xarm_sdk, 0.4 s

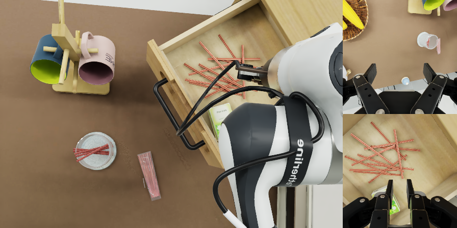R 704 -369 355, 19 -3 -98, -9 -100 1, 22. L 566 293 369, -3 -32 -95, 2 -95 32, 87. Camera 553 -140 1010, 10 -8 -99, 5 -99 9
right.set_servo_cartesian([703.6, -368.8, 355.0, 179.2, -11.3, -4.9])
right.set_gripper_position(217)
left.set_servo_cartesian([566.4, 293.0, 369.5, 161.1, 1.7, 0.5])
left.set_gripper_position(844)

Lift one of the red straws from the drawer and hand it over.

right.set_servo_cartesian([773.1, -370.4, 341.6, 179.6, -18.6, -9.8])
right.set_gripper_position(224)
left.set_servo_cartesian([574.6, 243.4, 375.1, 153.0, 0.8, 1.7])
left.set_gripper_position(747)
